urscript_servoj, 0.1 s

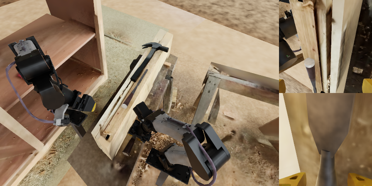R joints 63 64 25 -33 -17 62, 45 -104 23, -14 40 -90, 4 -91 -41, 37. L joints -116 77 93 -91 -26 62, -37 63 285, 29 -42 -86, -4 89 -45, 70. Camera -253 -283 831, 55 28 -79, 46 -89 0
servoj([1.0987, 1.1166, 0.4322, -0.5764, -0.3054, 1.0798]) # right
rq_move(154) # right
servoj([-2.0237, 1.3356, 1.6268, -1.5831, -0.4536, 1.0804]) # left
rq_move(66) # left

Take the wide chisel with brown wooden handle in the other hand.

servoj([1.0866, 1.0728, 0.4955, -0.6880, -0.3001, 1.0733]) # right
rq_move(255) # right
rq_move(65) # left
